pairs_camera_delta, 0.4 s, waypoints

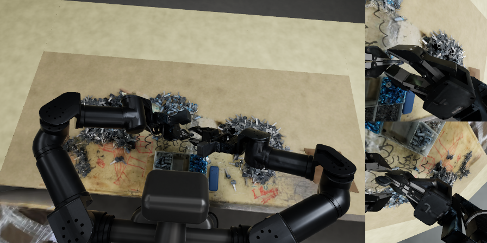R 42 57 1093, -73 -15 66, -4 -96 -27, 41. L 14 66 1108, 62 32 72, 7 89 -46, 2. Camera 1200, 2 -38 -93

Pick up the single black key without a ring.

R: position x=-1 y=+3 z=+2 rotation rx=-21.3 ry=-3.8 rz=+21.2 grip=-11 | L: position x=+0 y=-13 z=+6 rotation rx=+17.7 ry=+9.4 rz=+21.0 grip=-2
